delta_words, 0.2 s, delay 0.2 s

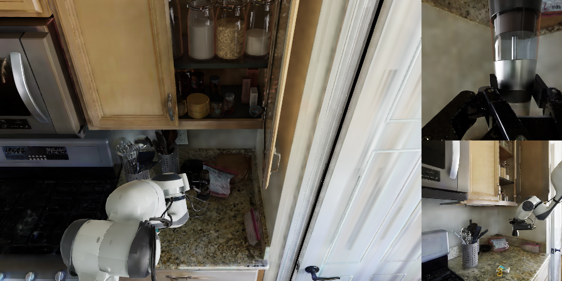R -32 987 921, 65 45 62, -69 1 72, 43. Camera 1290, 0 64 77, 100 0 0

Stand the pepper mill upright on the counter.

R left 2 down 120 away 16 tipaway 3 cw 3 tipright 2 close 40
